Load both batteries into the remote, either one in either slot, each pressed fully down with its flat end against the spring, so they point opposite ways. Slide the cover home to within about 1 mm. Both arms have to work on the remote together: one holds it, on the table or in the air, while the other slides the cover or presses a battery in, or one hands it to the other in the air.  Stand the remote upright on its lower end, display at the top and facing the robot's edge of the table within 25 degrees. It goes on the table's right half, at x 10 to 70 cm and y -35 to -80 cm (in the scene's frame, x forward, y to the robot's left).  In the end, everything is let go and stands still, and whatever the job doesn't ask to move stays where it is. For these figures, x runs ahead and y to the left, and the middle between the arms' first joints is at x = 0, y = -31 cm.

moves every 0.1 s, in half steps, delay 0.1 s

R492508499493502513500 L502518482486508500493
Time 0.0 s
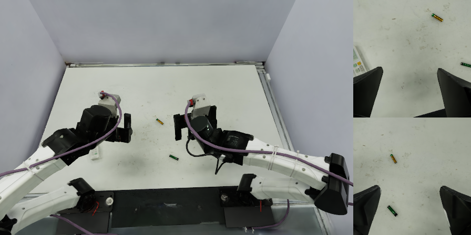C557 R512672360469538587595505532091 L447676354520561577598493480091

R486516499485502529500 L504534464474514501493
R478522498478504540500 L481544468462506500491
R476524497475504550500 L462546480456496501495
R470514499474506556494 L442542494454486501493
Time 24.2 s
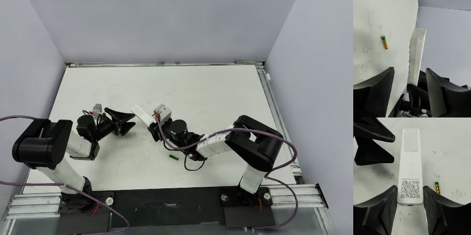C557 R474696372428519567568499574036 L454697380563519575512402515048

L516498522
L512496519504500500494
L512496519504500500495
L516500520
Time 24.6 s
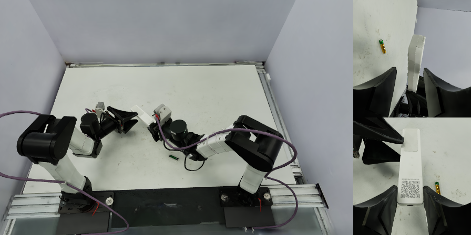C557 R474696372428519567568499574036 L456697382563518576512402514042

L518502520
L516502518
L512500515
L509500511
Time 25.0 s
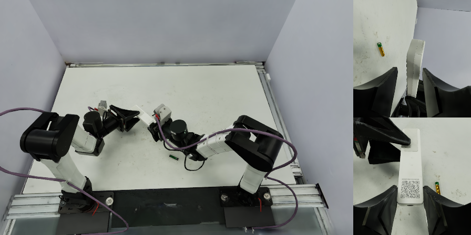C557 R474696372428519567568499574036 L458697384563518575512402514042

L505500509
L505500507
L505500507
L505500507
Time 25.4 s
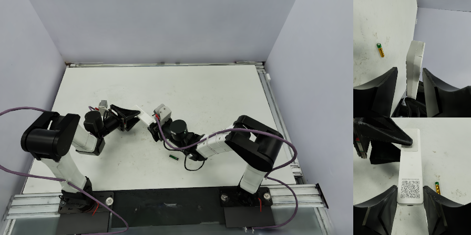C557 R474696372428519567568499574036 L458697385563518575512402514042

L504498504
hold
hold
hold
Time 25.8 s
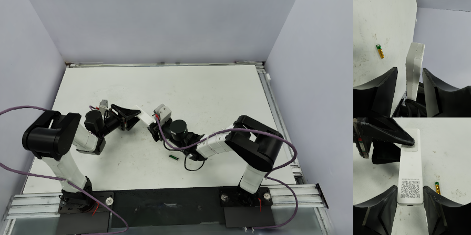C557 R474696372428519567568499574036 L458697385563518575512402513042

hold
L500500500500500500495
L500500500500500500495
L500500500500500500493
L500500500500500500493
L500500500500500500493
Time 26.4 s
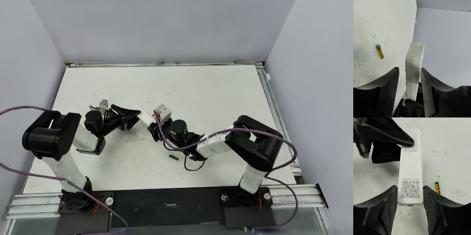C557 R474696372428519567568499574036 L458697385563518575512402513034

L500500500500500500493
L500500500500500500493
L500502500498500500493
L500502500498500500493
